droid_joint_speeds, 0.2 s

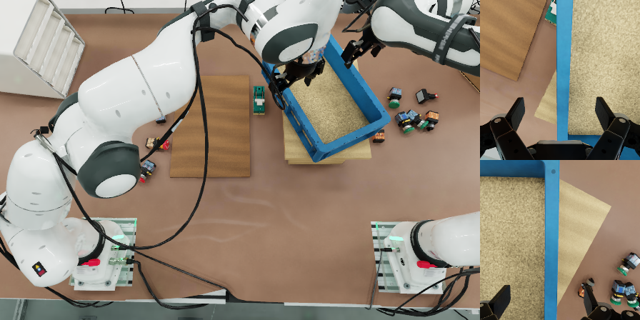R joints 11 -3 13 -114 0 112 -2, 496 -304 319, 0 0 -100, 43 -90 0, 89. L joints -51 40 -11 -54 8 95 -87, 401 -103 316, -1 1 -100, 44 -90 -1, 89. Camera -44 33 1036, 31 2 -95, 0 -100 -2

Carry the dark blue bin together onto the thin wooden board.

[0.00, 0.10, 0.00, -0.18, -0.02, 0.27, 0.01, 0.00, 0.02, -0.03, 0.02, -0.34, -0.01, 0.32, 0.00, 0.01]
